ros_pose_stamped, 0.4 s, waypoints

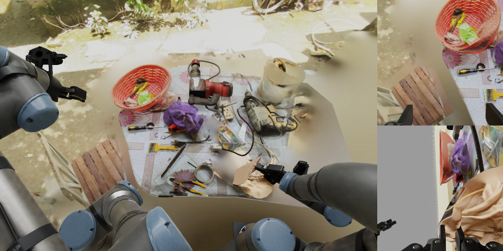R 271 -324 140, 48 88 -8, -4 -7 -100, 16. L 370 366 417, 45 -1 -89, 1 -100 1, 87. Camera -105 -34 973, 57 0 -82, 3 -100 1
right_pose: {position: {x: 0.2711, y: -0.3241, z: 0.1403}, orientation: {x: -0.711, y: 0.183, z: -0.167, w: 0.658}}
right_gripper: {position: 0.0157}
left_pose: {position: {x: 0.3696, y: 0.3658, z: 0.4166}, orientation: {x: 0.973, y: 0.006, z: 0.230, w: 0.006}}
left_gripper: {position: 0.0872}

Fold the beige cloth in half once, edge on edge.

right_pose: {position: {x: 0.2472, y: -0.3631, z: 0.1056}, orientation: {x: -0.672, y: 0.175, z: -0.180, w: 0.697}}
right_gripper: {position: 0.0000}
